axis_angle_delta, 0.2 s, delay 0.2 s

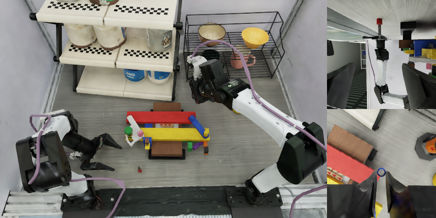R 348 -103 190, 64 33 -69, 46 -89 0, 13. L 132 212 98, -17 -68 -71, 97 -25 1, 80. Camera -193 21 953, 53 0 -85, -2 -100 -1

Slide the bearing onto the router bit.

right position: -10.0 8.9 -3.0; rotation: -0.34 0.06 0.94 19.9; gripper: 0.0
left position: 0.0 0.0 0.0; rotation: 0.23 -0.28 -0.93 0.2; gripper: 8.0
